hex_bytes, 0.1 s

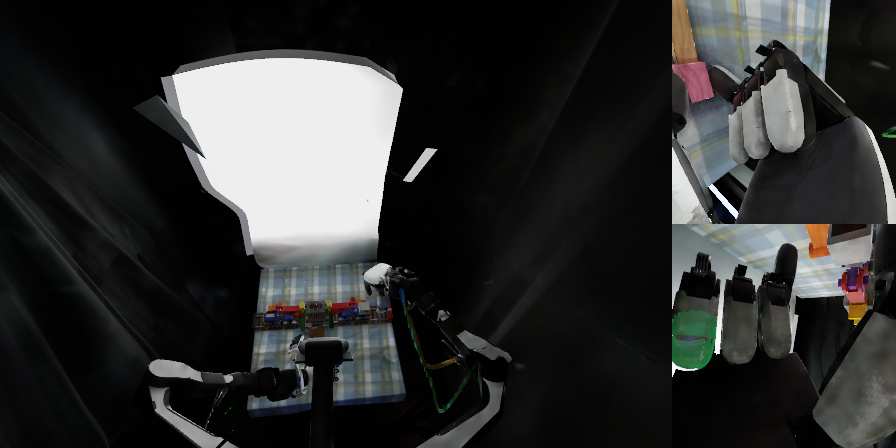R 103 1088 559, -56 74 -38, 39 -18 -90, 63, tips 51 122 68, 60 35 74, 27 85 -6, 44 78 -15, 57 75 -29. L -96 1172 373, -2 98 18, 100 1 6, 16, tips 38 -93 70, 42 -54 76, 19 -77 4, 34 -75 -9, 48 -74 -22. Camera 1183, -2 77 64, 100 3 0

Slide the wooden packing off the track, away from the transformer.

8008008008008008005E18008008008008008008008008008008008008008008007DA7FD7F8800800800FA3800800800800800800800800800800800800800800800
